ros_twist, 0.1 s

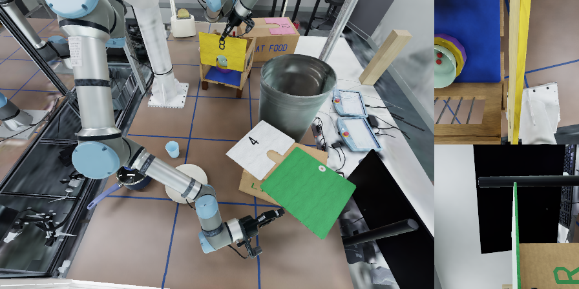R 647 -906 222, 91 41 1, 1 0 -100, 24. L 383 17 426, -51 15 -84, -28 -96 0, 5. Camera 413 -1126 991, -3 57 -82, 100 5 0

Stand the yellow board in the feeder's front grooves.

right_twist: {linear: {x: 0.000, y: 0.000, z: 0.000}, angular: {x: 0.00, y: 0.00, z: 0.00}}
right_gripper: {position: 0.024}
left_twist: {linear: {x: 0.017, y: 0.045, z: 0.005}, angular: {x: 0.09, y: 0.13, z: 0.00}}
left_gripper: {position: 0.000}
